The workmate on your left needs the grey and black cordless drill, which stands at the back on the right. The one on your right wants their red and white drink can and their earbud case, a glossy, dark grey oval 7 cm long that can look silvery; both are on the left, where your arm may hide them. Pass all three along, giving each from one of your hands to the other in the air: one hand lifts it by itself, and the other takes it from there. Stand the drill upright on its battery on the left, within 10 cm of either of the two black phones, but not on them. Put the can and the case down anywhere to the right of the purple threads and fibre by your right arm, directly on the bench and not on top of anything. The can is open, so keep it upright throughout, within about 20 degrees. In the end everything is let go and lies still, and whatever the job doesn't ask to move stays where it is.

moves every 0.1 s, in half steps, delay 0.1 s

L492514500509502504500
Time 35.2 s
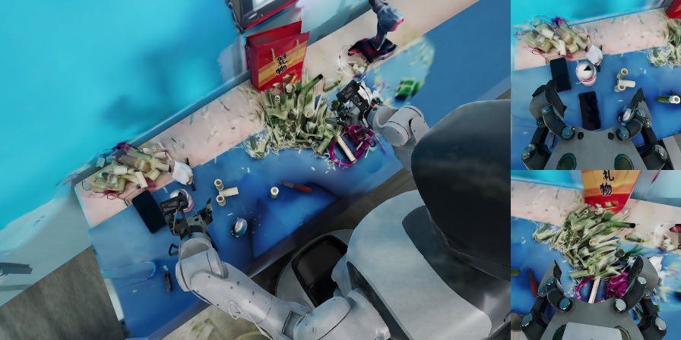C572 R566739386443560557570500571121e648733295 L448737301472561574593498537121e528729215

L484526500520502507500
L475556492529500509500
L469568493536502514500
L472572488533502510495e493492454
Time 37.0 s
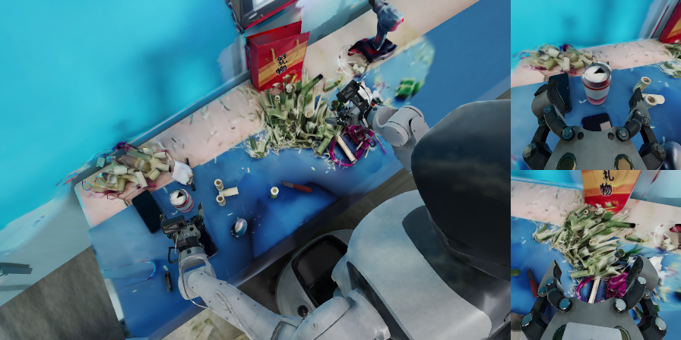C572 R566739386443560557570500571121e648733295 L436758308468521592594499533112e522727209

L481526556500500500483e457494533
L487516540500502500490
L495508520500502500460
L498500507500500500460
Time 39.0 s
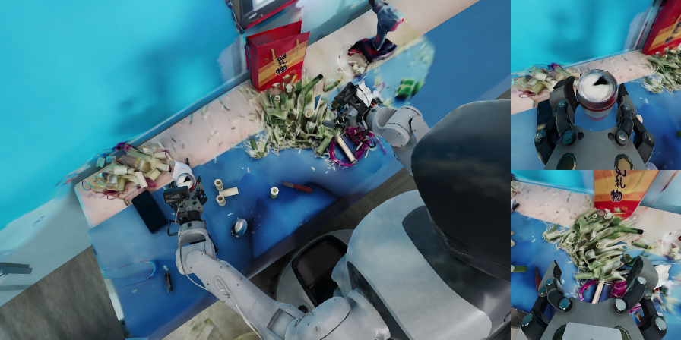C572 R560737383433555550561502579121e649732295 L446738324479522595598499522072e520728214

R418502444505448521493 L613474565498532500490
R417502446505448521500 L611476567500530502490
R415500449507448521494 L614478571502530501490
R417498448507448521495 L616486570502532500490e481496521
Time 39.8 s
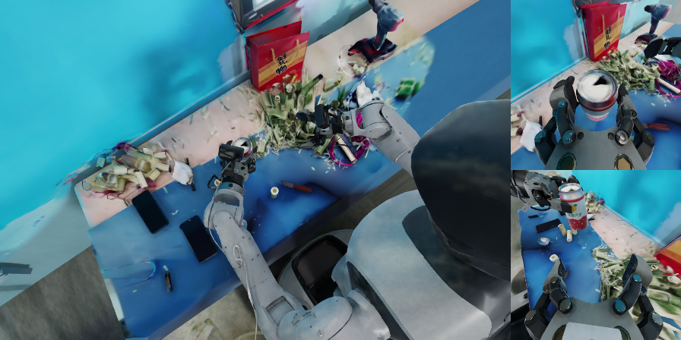C572 R528736361404528493493502600108e646731311 L495732353524522595597498476072e516727223

R484498494501492504500e521482544 L588494556502524500490e475490539
R500508500 L576494547502520500490e471488532
R502504500 L551498531500514502490
L536498522500510500490
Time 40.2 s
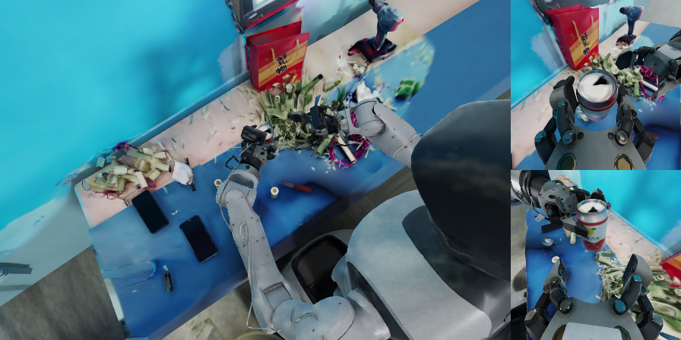C572 R526736360404526490490501599108e647729316 L510732361537521591593498463072e513726230

Re515490517 L517496512
Re515490517 L505496505e488496501
Le487496497
hold
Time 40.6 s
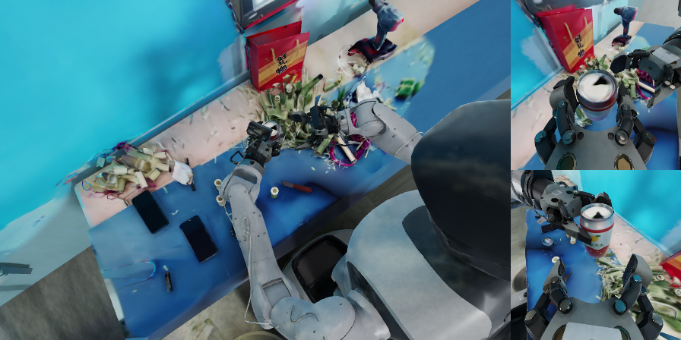C572 R526736360404526490490501599108e649728318 L513732363540521589592498460072e512725232

hold
hold
hold
hold
hold
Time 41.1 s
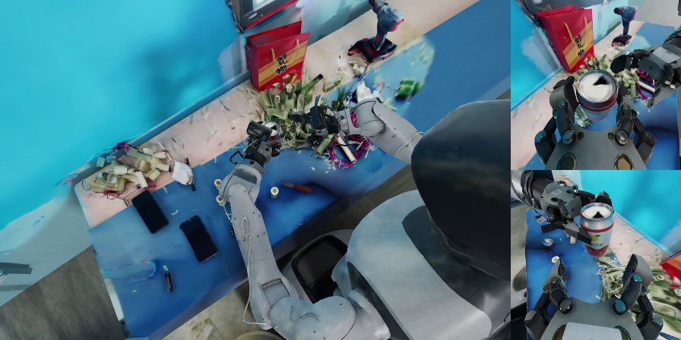C572 R526736360404526490490501599108e648728318 L513732363540521589592498460072e511725232

hold
R483508498
R467518498
R443528494500500500492
R428534493500500500492e449500517
R429526489499498502489e451496520
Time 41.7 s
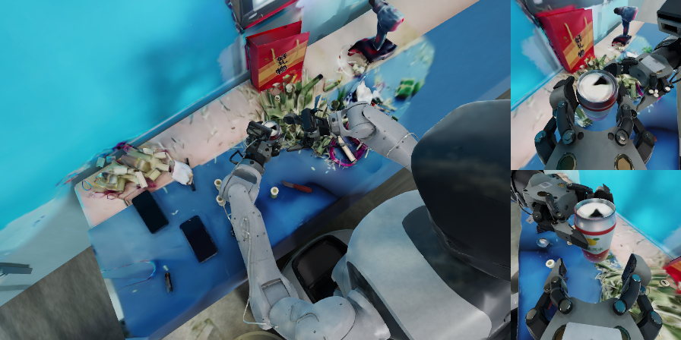C572 R518740360404526491490501600103e643729319 L513732363540521589592498460072e511725232

R438520491500498500493
R453512493500500500493
R466504494
R483504498500500500460
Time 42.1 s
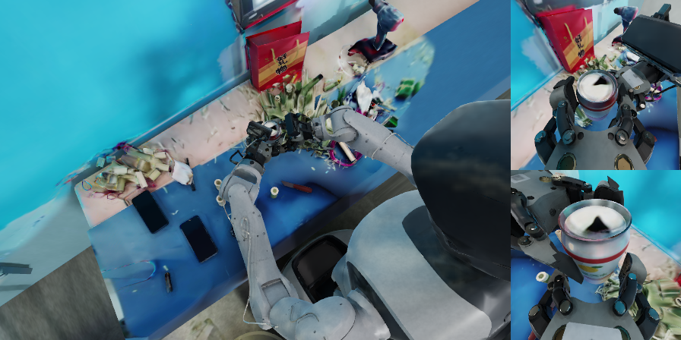C572 R507744359404526490490501599093e635728322 L513732363540521589592498460072e511725232

R493502498500500500460
R500500498500500500460
R499500496500498500460
R499500496500498500460
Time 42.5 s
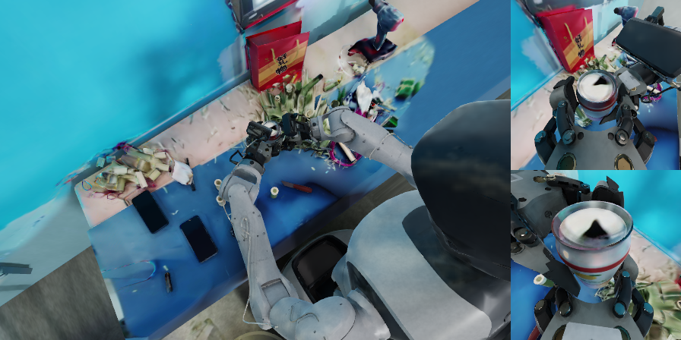C572 R506744359404526491490501600072e633728322 L513732363540521589592498460072e511725232

R499500496500498500460
hold
R499500496
R499500496
R499500496
R499500496
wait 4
L500500500500500500521
L500500500500500500521
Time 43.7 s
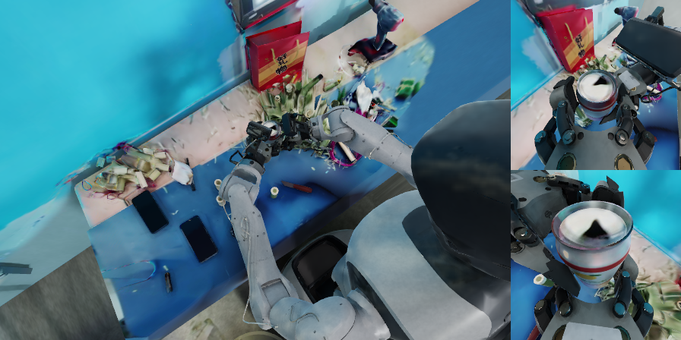C572 R506744359404526490489500599072e633728322 L513732363540521589592498460074e511725232

L500500500500500500518
R501500506
R501500506
R501500504
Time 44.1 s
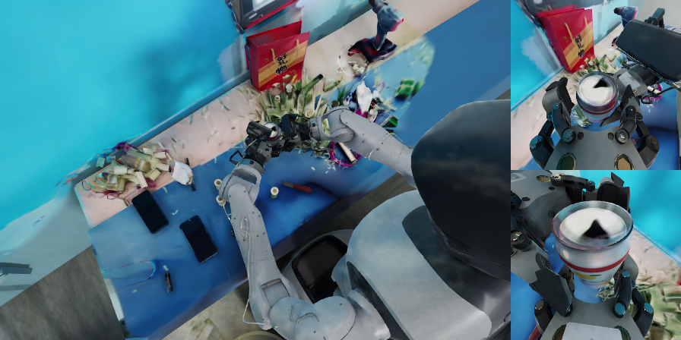C572 R506745358404526489489501599072e633728322 L513732363540521589592498460092e511725231

R501500504
R501500504 L491496480
R501500504 L479490458
R527500516500510500490 L462492421495498503500
R550500529500518500490 L452494397491498504500e458484403
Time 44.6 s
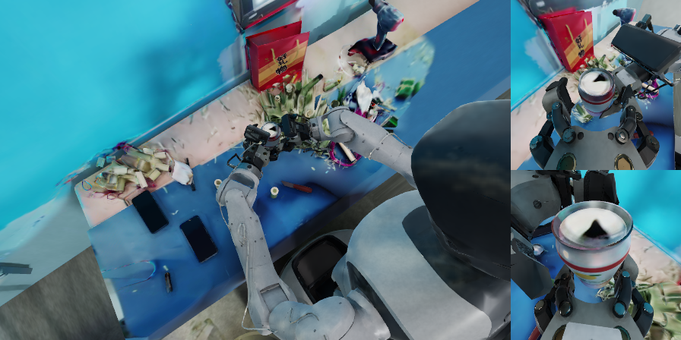C572 R507744359404525492492501600072e636728320 L510729355540522589591498459092e508723224

R589504544500526498490 L449510385478500512500e441468395
R614506554500534498490 L450530381464502519500
R628508559500538498490 L452530380460502522496
R631508556500538500490 L450532381458502523500
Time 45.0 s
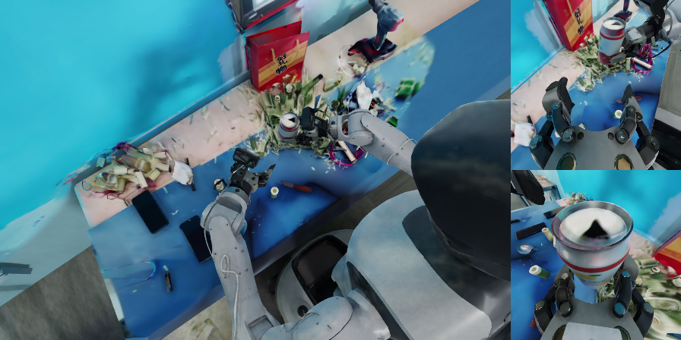C572 R527744370404526514515501599072e650729313 L500733332537545581591499459091e498716206

R632506558500538500490 L452534380456502523495
R632508558500540498490 L450536381456502523500
R632506558500540498490 L452536382456502521500
R631506556500538498490 L452536382456502521500
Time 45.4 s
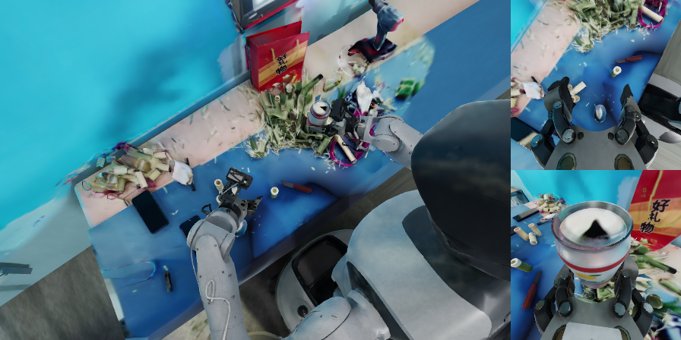C572 R550744381411525538539501592072e664727303 L491739310530570565591500458087e490705194

R631508556500538498490 L453542384456504523495
R631506556500540498490 L453548384456502523495
R633506554500540498490 L468570413463502517500
R632504552500540500490 L481590441470502514500
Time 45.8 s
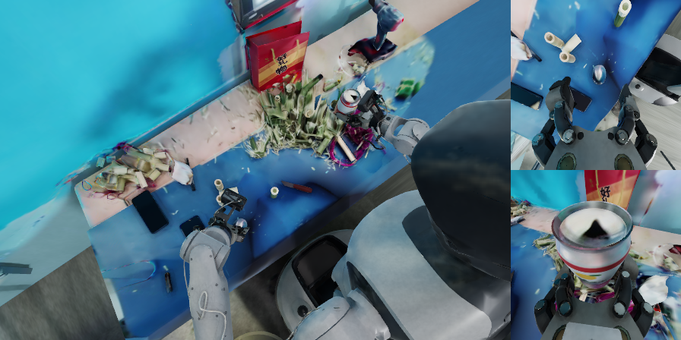C572 R577745393425526561563501577072e672723292 L482748288518590540590501456083e484693186

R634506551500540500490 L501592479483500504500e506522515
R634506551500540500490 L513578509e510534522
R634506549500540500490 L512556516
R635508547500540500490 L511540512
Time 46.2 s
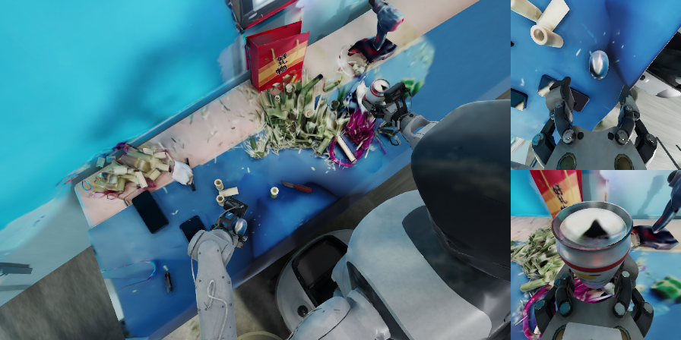C572 R607746405448525582584500554072e674721283 L481766284515594530590500456083e486697188

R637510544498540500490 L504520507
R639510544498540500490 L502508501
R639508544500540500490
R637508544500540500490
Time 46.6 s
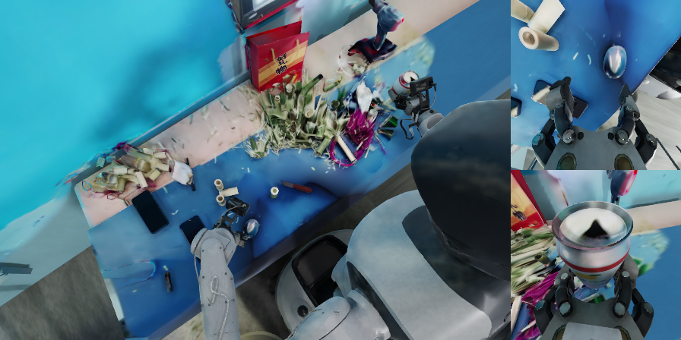C572 R635748414473526593596501528072e672722280 L482769285515594530590500456083e487700190

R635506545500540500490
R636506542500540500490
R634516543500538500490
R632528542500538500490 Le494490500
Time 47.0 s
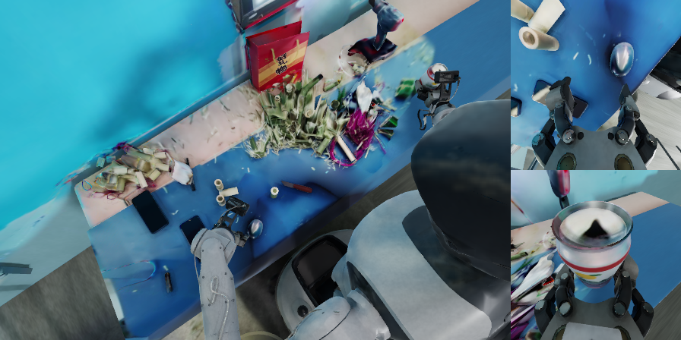C572 R659750422497526596600500503072e669724283 L482769285515594530590500456083e487700190

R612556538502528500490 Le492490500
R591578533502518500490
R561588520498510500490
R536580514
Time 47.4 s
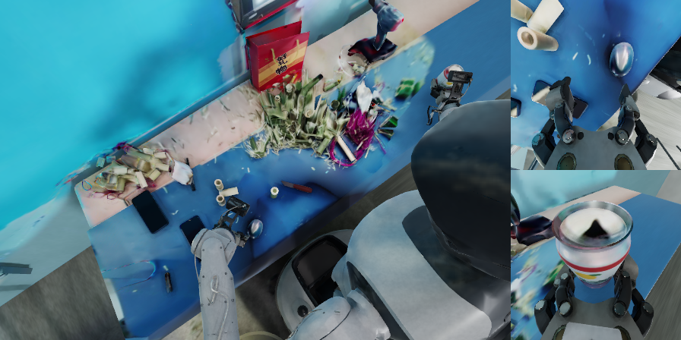C572 R681764428515526596599500485072e666726291 L482769285515594530590500456083e486699190

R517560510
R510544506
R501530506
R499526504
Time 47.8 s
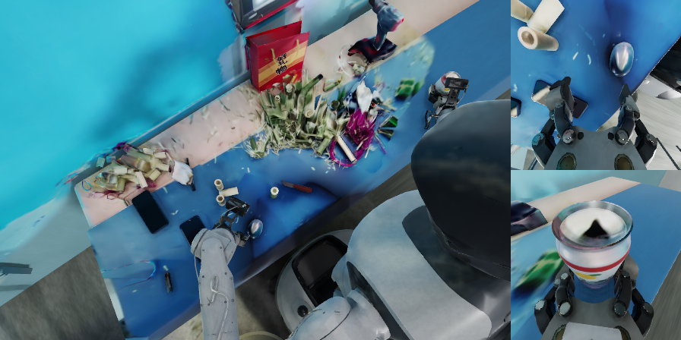C572 R684773429515526595599501484072e664727296 L482769285515594530590500456083e486698190

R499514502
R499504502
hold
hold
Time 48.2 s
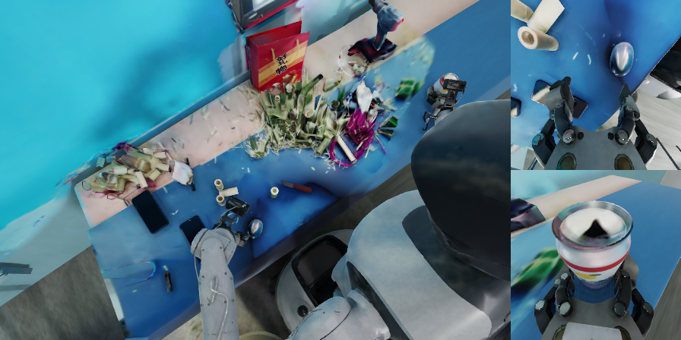C572 R684776430515525596599501484072e664727297 L482769285515594530590500456083e486699190

R499502502500500500514 L519504501
R499502502500500500513 L537506501
R500502498500500500529 L562516499
R499500496500500500521 L572524499500504500500
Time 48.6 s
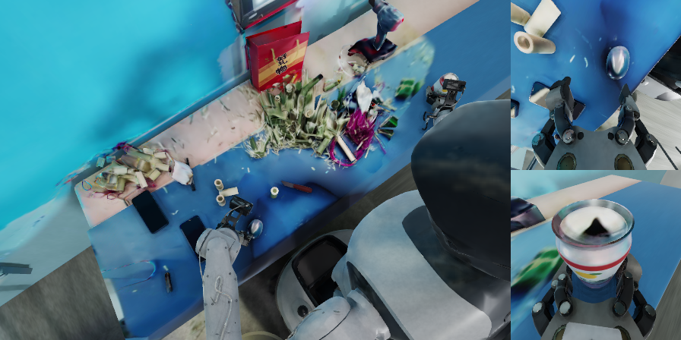C572 R684776430515525596599501484090e664727297 L487770286514594531590501457083e487700190

R496492476500500500512 L566534502
R493484456 L555540507
R494480442 L535544510500500498493
R494478435 L521546511500500498493
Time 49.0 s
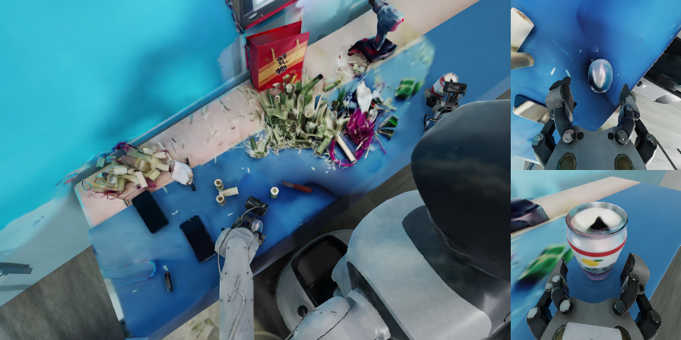C572 R682773423515525596599501485101e664727290 L498777287515594530589501455080e491705190

R497484445 L511536510500500500492
R498490459 L509526510500500500495
R499494480 L504514507500500498460
R502498493 L503504503500500498460
